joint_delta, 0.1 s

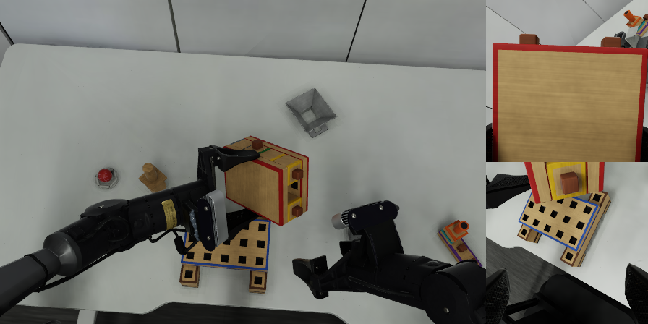R joints 28 60 -48 25 53 -3, 191 -118 247, 29 55 -78, 44 -81 -40, 84. L joints -32 87 -42 54 -35 13, 298 -3 238, 46 -84 -28, -64 -10 -76, 95. Camera 28 -14 943, 40 4 -92, 9 -100 0

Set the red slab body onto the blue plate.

R500500500500500500499 L476519520511459539459
